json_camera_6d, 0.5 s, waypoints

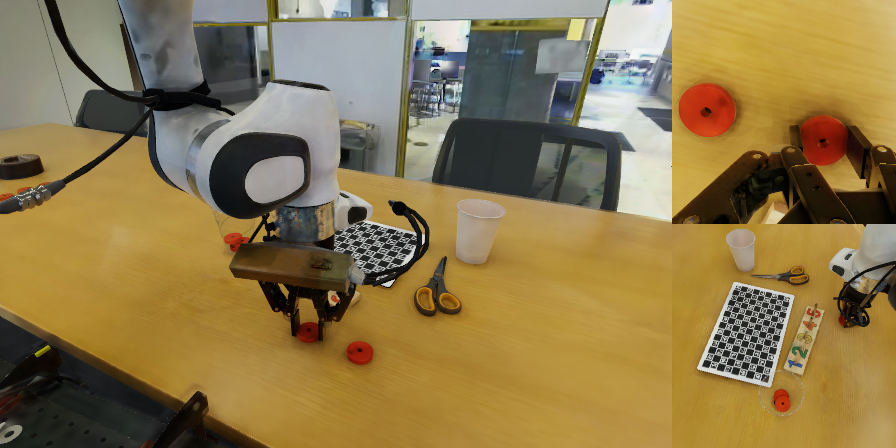R -40 156 579, 0 90 44, -97 -10 20, 37. Camera 407, 0 -90 -44
{"arm": {"position": [-0.040, 0.156, 0.579], "rotation": [-0.222, 0.429, -0.875, -0.975, -0.098, 0.200], "gripper": 0.037}}

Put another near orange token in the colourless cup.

{"arm": {"position": [-0.048, 0.113, 0.572], "rotation": [-0.221, 0.429, -0.876, -0.975, -0.097, 0.199], "gripper": 0.000}}
